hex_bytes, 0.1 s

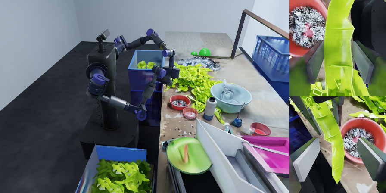R 210 899 1499, 42 76 49, 76 -1 -65, 50. L 232 936 1557, -5 99 -17, -97 0 25, 36. Camera 1135, 0 56 83, 100 0 0

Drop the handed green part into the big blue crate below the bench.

80080080080080080070B81C7FC768800800800FFF
